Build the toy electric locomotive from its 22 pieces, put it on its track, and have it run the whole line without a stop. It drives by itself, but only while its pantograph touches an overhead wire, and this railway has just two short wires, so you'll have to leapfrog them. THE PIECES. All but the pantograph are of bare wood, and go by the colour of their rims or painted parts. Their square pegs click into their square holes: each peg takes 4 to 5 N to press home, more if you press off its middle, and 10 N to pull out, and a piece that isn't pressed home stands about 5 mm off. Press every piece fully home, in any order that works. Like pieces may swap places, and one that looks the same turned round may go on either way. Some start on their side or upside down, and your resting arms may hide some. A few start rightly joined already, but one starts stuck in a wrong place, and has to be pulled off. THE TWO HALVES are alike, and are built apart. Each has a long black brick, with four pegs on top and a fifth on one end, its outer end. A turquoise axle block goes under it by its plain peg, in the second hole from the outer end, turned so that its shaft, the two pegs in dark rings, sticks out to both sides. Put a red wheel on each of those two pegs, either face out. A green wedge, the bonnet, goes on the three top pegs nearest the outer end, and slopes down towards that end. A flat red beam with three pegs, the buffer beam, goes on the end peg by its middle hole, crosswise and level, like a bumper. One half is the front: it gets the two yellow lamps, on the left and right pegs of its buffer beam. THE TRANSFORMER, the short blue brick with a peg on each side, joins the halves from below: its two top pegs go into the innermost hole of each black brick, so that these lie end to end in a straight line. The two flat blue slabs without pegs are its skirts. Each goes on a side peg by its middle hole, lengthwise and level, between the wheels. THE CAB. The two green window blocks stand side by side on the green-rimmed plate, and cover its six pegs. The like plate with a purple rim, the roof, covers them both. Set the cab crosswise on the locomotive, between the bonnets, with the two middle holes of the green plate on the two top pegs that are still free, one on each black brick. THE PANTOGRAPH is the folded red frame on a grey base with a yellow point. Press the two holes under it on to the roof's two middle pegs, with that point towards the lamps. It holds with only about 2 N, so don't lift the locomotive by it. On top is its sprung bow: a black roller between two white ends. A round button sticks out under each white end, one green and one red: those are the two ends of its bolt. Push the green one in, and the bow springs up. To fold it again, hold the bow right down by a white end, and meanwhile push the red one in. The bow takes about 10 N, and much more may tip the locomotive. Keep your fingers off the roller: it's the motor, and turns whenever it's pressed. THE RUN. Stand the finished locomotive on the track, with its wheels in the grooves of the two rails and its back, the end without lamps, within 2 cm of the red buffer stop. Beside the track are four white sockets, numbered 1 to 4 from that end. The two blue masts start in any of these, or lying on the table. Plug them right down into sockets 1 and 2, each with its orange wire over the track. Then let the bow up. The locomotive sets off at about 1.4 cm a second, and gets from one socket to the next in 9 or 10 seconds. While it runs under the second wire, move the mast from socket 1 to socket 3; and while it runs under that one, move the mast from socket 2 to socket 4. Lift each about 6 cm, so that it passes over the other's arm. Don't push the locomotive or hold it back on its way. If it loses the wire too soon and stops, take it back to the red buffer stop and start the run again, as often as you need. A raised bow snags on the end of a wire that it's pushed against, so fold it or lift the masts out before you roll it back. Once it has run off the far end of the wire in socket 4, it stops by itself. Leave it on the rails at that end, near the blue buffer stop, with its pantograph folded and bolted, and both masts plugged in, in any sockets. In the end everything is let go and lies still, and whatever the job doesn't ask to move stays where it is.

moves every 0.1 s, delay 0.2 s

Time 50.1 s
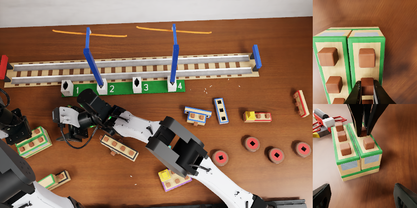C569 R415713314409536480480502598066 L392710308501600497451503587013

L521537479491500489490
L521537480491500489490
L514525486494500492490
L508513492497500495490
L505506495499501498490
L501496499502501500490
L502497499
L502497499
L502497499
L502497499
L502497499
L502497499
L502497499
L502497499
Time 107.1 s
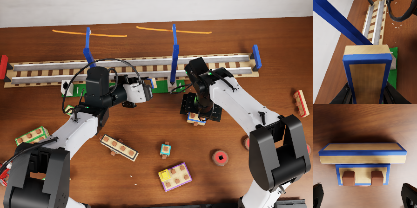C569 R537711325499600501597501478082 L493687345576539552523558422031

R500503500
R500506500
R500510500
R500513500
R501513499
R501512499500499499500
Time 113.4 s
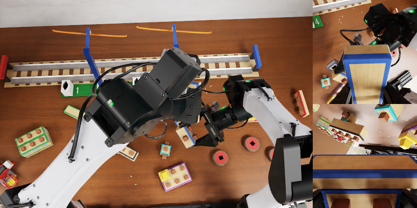C569 R522687300416547473550547428063 L521634305550579534586459469031

R497483503502504506490 L502538490493475501490
R497483503502504506490 L499542489495478501490
R497483503502504506490 L495536490497481501490
R497483503502504506490 L493535490498483501490
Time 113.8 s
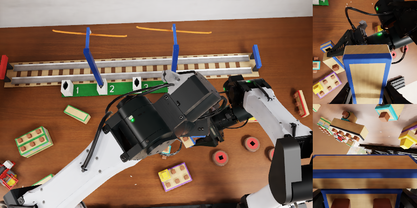C569 R522687300416547473550548427063 L523642299543583536590457493031

R497483502501504506490 L492537490499484501490
R497483502501503506490 L491539489500485502490
R497483502501503506490 L490538491500486502490
R497484503502503506490 L490533494501488501490
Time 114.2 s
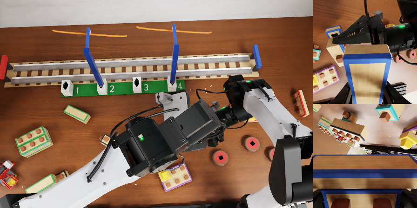C569 R522687300416547473550548428063 L522654294538585538589456509031

R497484503502503506490 L490528496501489501490
R497484503502504506490 L493519497502492502490
R497484503502504506490 L496516501503494502490
R497483503501503506490 L498515505503496502490
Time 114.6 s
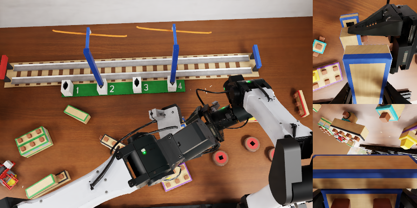C569 R522687300416547473550548427063 L520665291534585539588456519031

R497483503501503506490 L497516506503497503490
R497483504502503506490 L497514505503497503490
R497483504502503506490 L497512505503498503490
R497483504502503506490 L498510506503498503490
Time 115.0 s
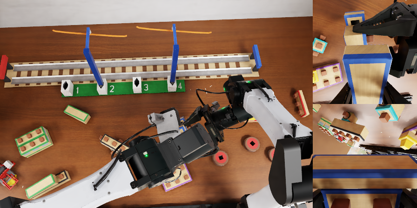C569 R522687300416547473550548427063 L520668291534585540587455522031

R497483504502503506490 L498510508503498503490
R497483504502503506490 L498511510503498503490
R498484503502503505490 L497512510502498504490
R498488503502502504490 L497511508502499504490
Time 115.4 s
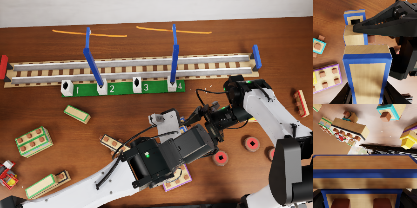C569 R521686300415546474548548427063 L520670292534585541586455522031

R499493502 L498510506502499504490
R499496502 L498510505502499504490
R500496502 L497510504502500505490
R500497502 L497510504502500505490
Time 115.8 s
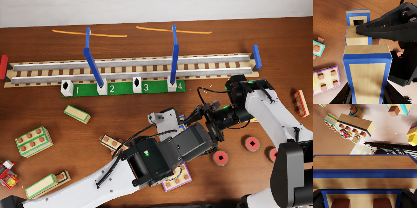C569 R521684300413543476546551427063 L520670293534584541586454523031

R500497502 L498510505502500504490
R500497502 L498510504502500505490
R500497502 L497509504502500505490
R500497502 L497509504502500505490
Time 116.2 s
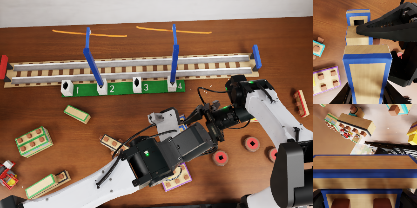C569 R521684300413543476545551427063 L520670293534584541586454523031

R500497502 L497509504502500505490
R500497502 L497509504502500505490
R500497502 L497509504502500505490
R499497502 L497509504502500505490
R499498502 L497509504502499504490
R499498502 L499508503501500504490
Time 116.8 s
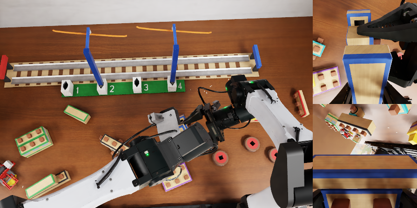C569 R521684300413543476545551427063 L520671293534584542586454522031

R499498502 L500505502
R499498502 L501503502
R500498502 L501501502
R500498502 L501501502
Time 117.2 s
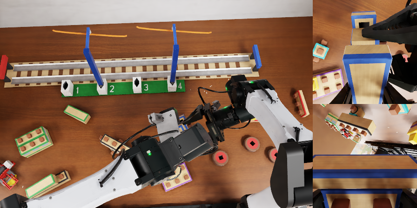C569 R521683300413542476545551427063 L519672294532585542587456522031

R500498501 L501501502
R500499501 L501501502
L501501502
hold
hold
